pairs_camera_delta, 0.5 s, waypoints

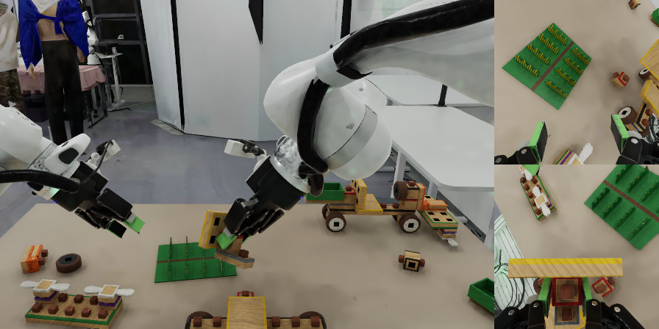R -28 134 675, -64 72 27, 52 14 84, 32. L -228 132 758, 69 63 37, 63 -26 -73, 76. Camera 528, 0 -93 -36

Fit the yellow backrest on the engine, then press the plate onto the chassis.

R: position x=-7 y=+13 z=-18 rotation rx=-16.3 ry=+30.8 rz=-5.6 grip=-31 | L: position x=-110 y=+30 z=+44 rotation rx=+14.8 ry=+8.4 rz=+16.9 grip=-1
